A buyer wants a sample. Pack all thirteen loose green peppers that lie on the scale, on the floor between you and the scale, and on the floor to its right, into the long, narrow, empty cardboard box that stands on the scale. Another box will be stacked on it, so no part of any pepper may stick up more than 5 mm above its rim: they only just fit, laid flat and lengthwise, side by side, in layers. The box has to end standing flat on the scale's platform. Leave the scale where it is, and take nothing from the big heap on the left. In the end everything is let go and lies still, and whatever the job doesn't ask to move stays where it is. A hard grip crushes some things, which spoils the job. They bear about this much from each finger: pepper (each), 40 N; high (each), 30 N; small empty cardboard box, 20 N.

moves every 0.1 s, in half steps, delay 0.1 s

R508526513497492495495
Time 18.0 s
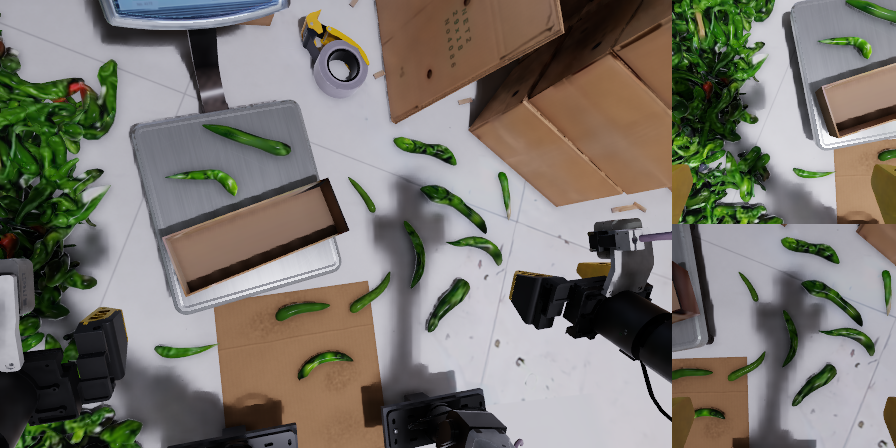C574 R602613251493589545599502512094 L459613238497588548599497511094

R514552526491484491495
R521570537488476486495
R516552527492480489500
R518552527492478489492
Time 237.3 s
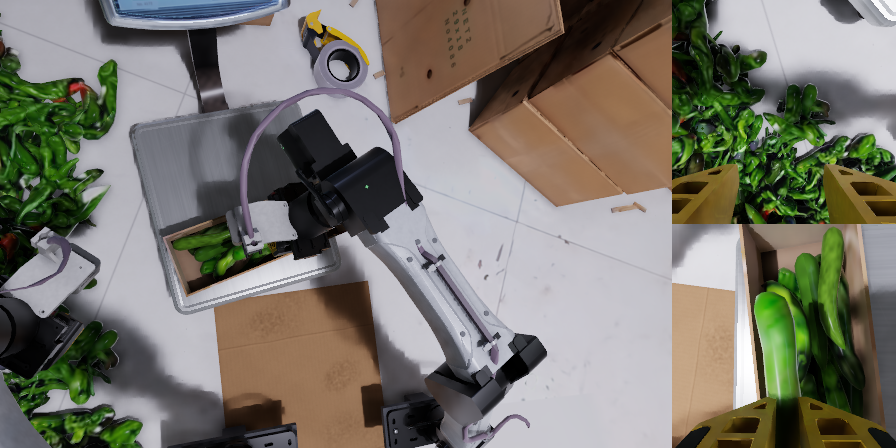C574 R515657262459588475468512594008 L447649235500600499584500446044

R484586485477488505500
R492572489480494499500
R494564487478498497500
R496566487481498495500
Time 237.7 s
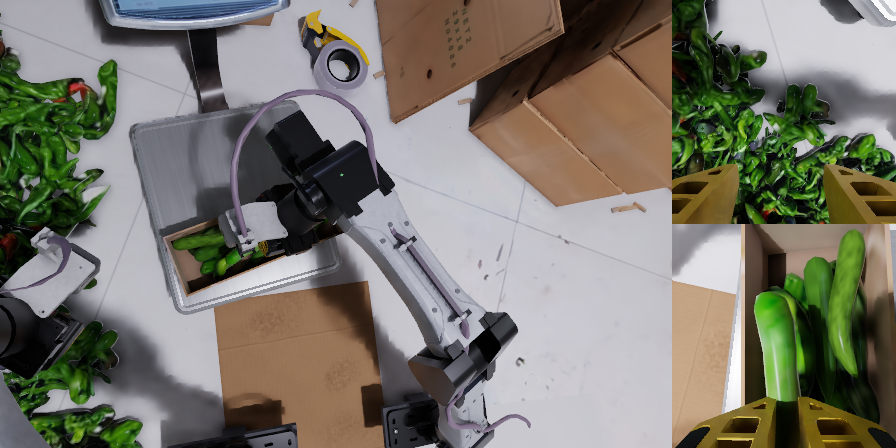C574 R512665261459585467461516591008 L447649235500600499584500446044

R496564487482500497500
R498554488486500498500
R498552484484500498500
R503552480482500497514
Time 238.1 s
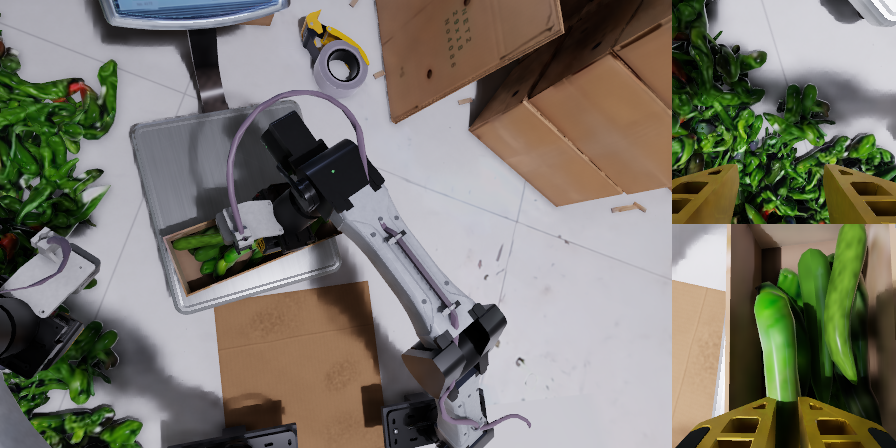C574 R512668262460585466461517590008 L447649235500600499584500446044

R503552478482500495509
R505550479482500495500
R503548478482500495500
R503546478482500495500
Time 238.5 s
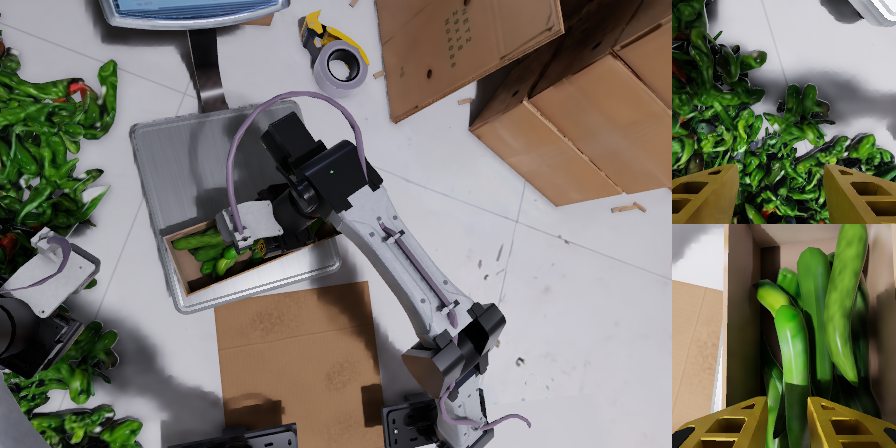C574 R512669262460585466461517590018 L447649235500600499584500446044

R503546480482500495500
R505540482484500498500
R499508490492500501500
R496470499499500504500
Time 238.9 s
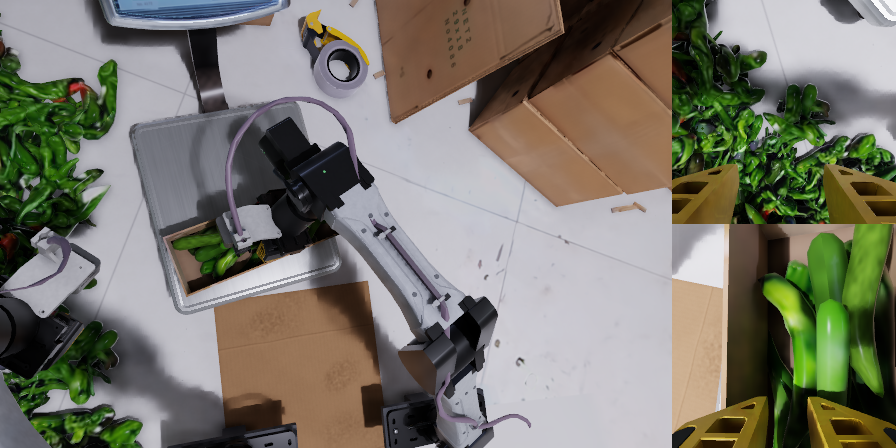C574 R512673260461584461461523589018 L447649235500600499584500446044

R493432505508500511500
R490406511516500517500
R492414511516500517500
R492416513516500515500
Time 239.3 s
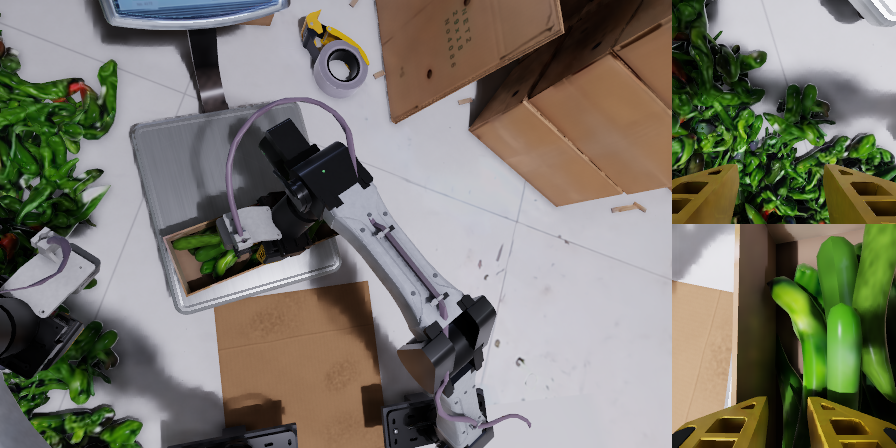C574 R512672259461582459461525589018 L447649235500600499584500446044

R494424513516500515500
R494432513514500512500
R496436514515500510500
R496438514515502510500
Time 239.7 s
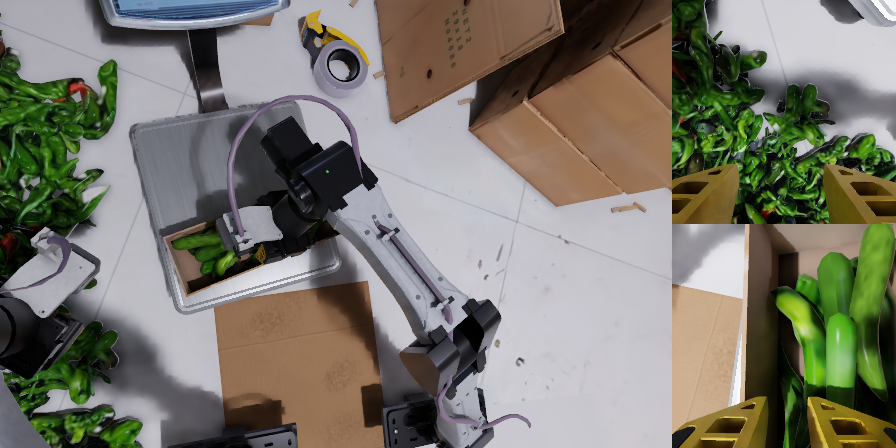C574 R511669259459582460460523589018 L447649235500600499584500446044

R496446512513502510500
R499462510509502505500
R501486506
R503506505
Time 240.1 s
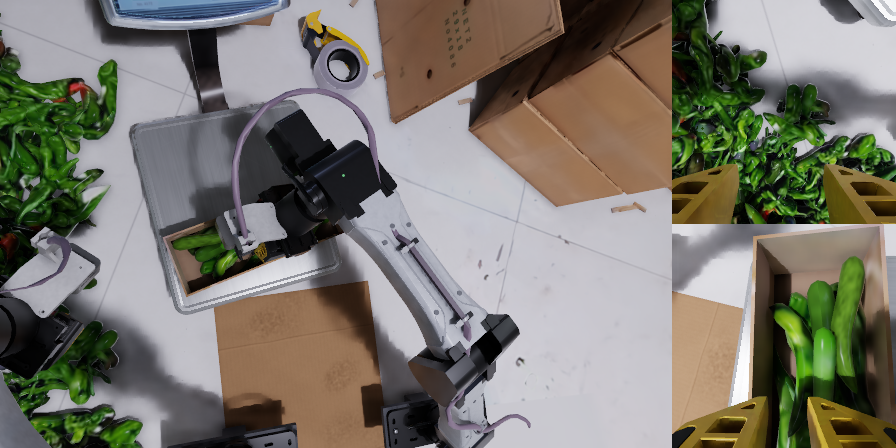C574 R510661260455582466459515590018 L447649235500600499584500446044

R504510501
R502510500
R502510498
R502510500
R502510500
R502510500
R502510498
R502510500
R502510498
R529500508496514499509
R556492518492528501509
R556482516493526503506
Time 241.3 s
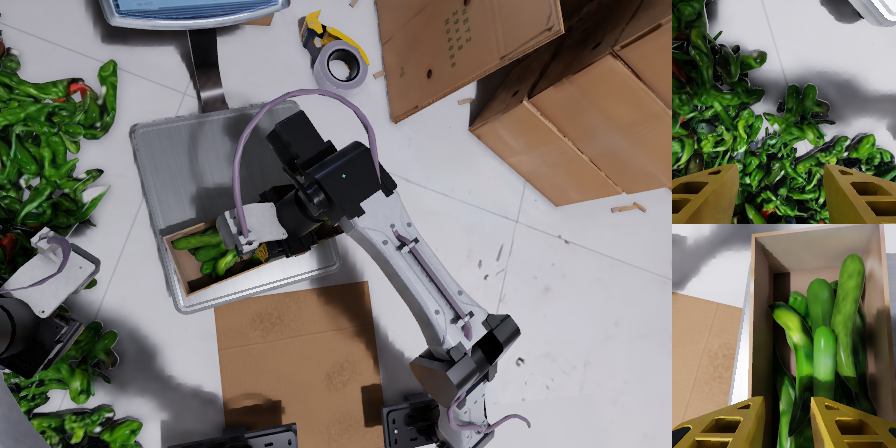C574 R512663260455582465462517591024 L447649235500600499584500446044

R561458523497532508512
R562448519496536512511
R547456509494528511505
R555468514492530511511
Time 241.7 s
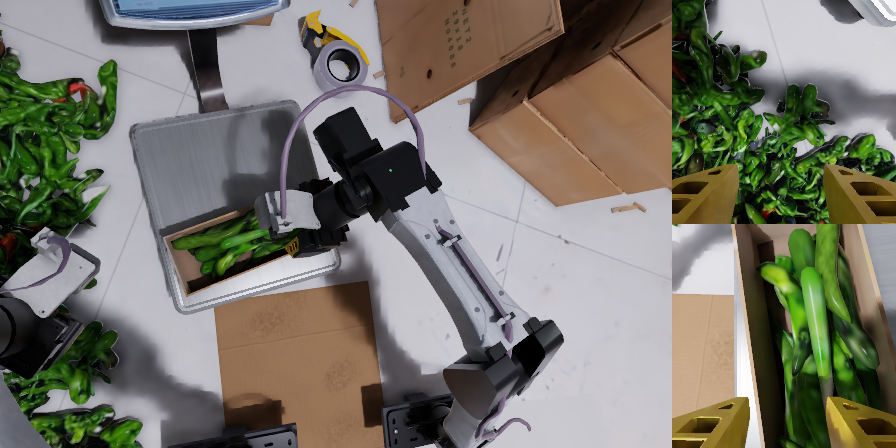C574 R523661264449581471478520596037 L447649235500600499584500446044

R560482517490534513512
R549486509490528511506
R555488512488530512512
R556492514489532517511
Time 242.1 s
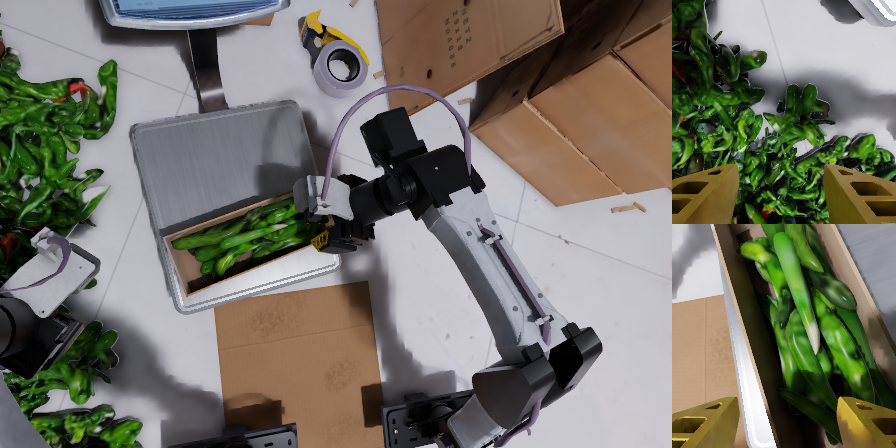C574 R534661268443579477494524597050 L447649235500600499584500446044

R543490508492526515506
R551496512490528515511
R555500514487530516511
R541496508489524517506
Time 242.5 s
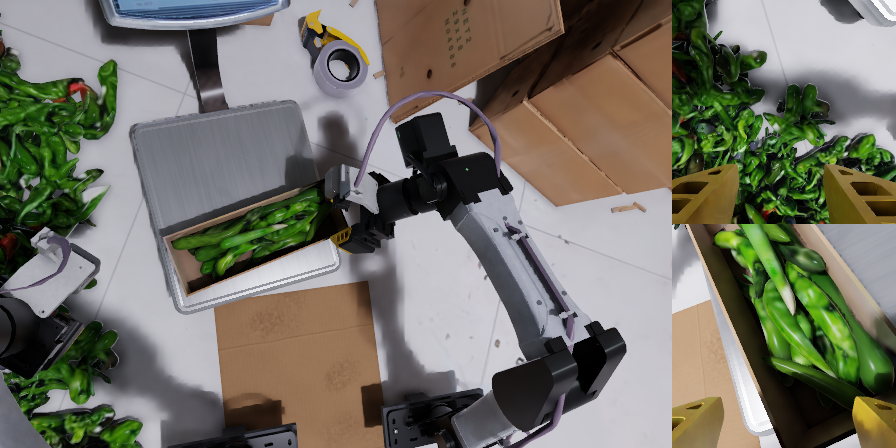C574 R543664271436575483508529595066 L447649235500600499584500446044

R549500513487528516512
R552504516487530520511
R541500508489524517506
R549506511487526518511
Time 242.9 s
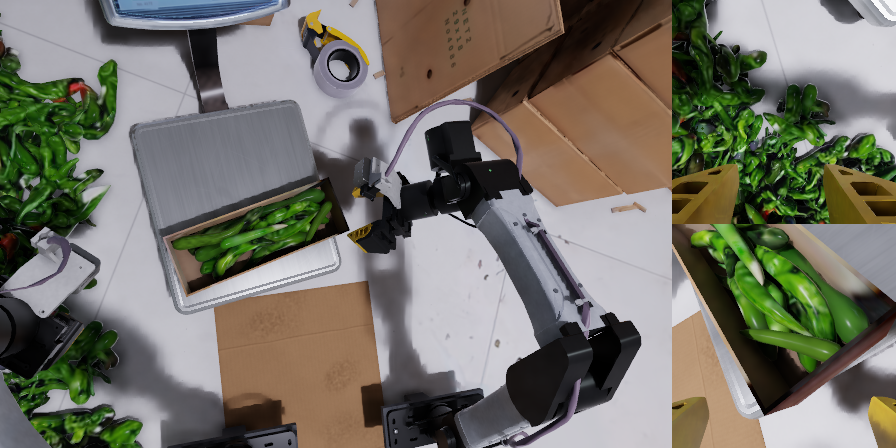C574 R552667274430570488522537590079 L447649235500600499584500446044

R550512516485528520511
R537510510487522518506
R545522513483524520505
R551536514478526523505
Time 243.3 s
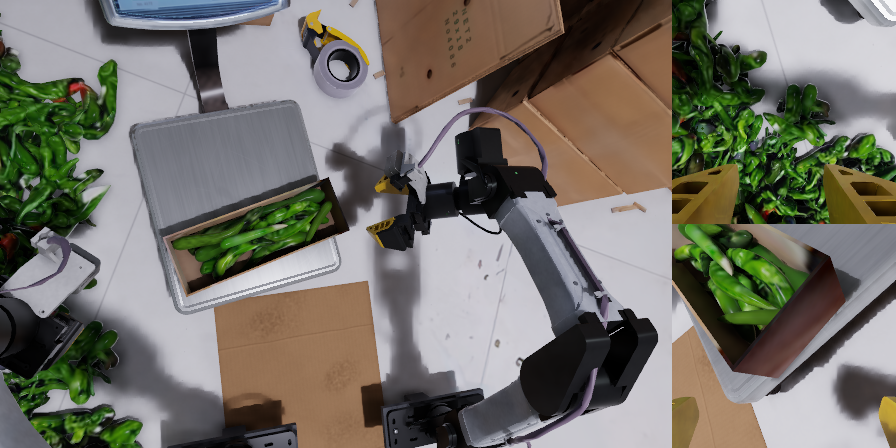C574 R561668278424565495532543585090 L447649235500600499584500446044

R539538508479522519500
R547544509477524521500
R551540514476524525500
R535534509481520521500
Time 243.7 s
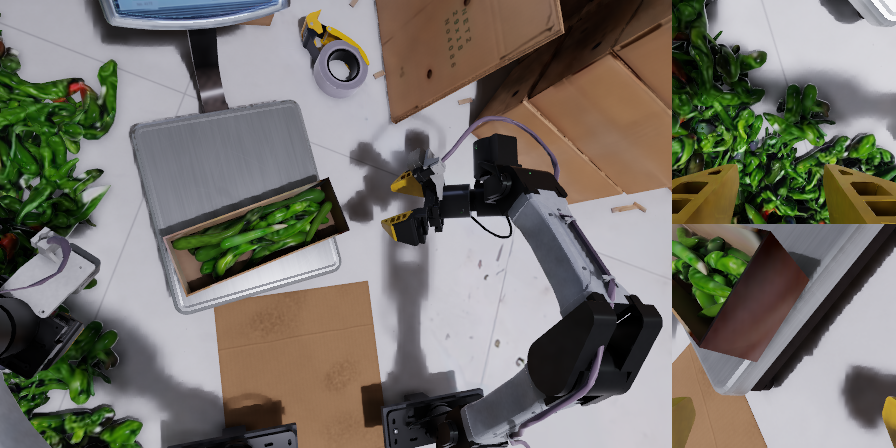C574 R570673280419559500539553575093 L447649235500600499584500446044

R542534516481520521500
R540522518483520522500
R539524522485518522500
R529514521491514517500
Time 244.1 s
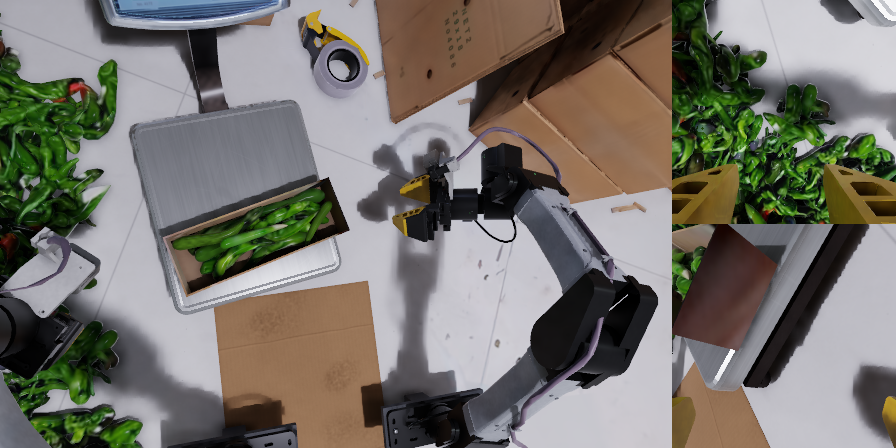C574 R578679282415552503542565564093 L447649235500600499584500446044

R523508522496512516500
R519504521496510516500
R519508519494510515500
R522510517494510513500
